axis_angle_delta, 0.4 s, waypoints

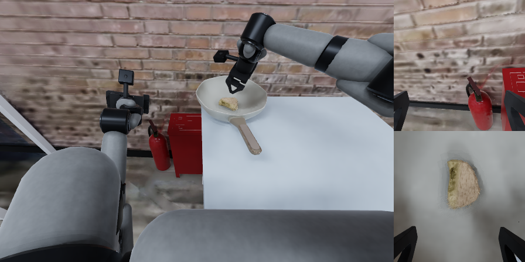R 634 -92 155, 38 6 -92, 81 -50 30, 75. L 581 310 124, 92 19 -35, 12 -97 -21, 89. Base. Camera 63 60 478, 70 0 -72, 1 -100 0

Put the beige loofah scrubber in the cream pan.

right position: -1.1 -0.4 2.9; rotation: -0.51 -0.85 -0.09 0.5; gripper: 7.6
left position: 0.0 0.0 0.0; rotation: 0.22 0.85 0.48 0.1
base: 0.0 0.0 0.0
